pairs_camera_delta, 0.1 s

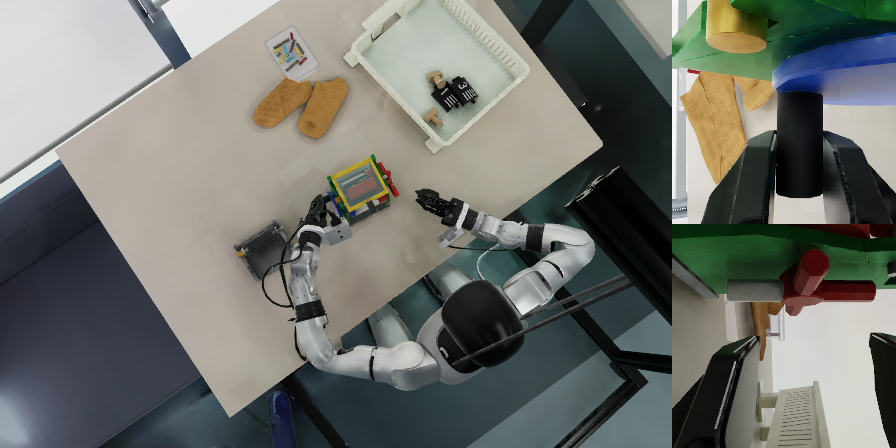R 200 -55 1404, -92 -39 8, -2 -16 -99, 39. L -34 -52 1387, 21 -79 57, 25 61 75, 16. Camera 1474, 0 -13 -99

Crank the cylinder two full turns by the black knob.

R: position x=+0 y=+0 z=+0 grip=+1 | L: position x=-3 y=-3 z=+16 rotation rx=-0.4 ry=-0.4 rz=+0.5 grip=-5
